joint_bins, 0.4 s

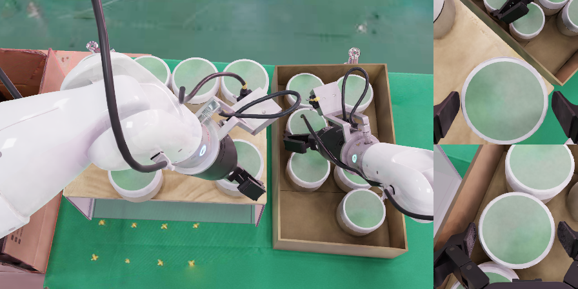R joints 85 -69 -80 40 -107 -31 88, 669 -150 54, 57 22 -79, 36 -93 0, 96. L joints -119 77 93 -71 90 67 -99, 511 1 230, 25 -28 -93, -74 -67 0, 96. Camera 235 28 969, 39 1 -92, 4 -100 0

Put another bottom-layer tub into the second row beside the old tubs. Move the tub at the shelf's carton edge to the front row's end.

128 128 128 128 128 129 128 255 129 129 128 129 128 128 128 255
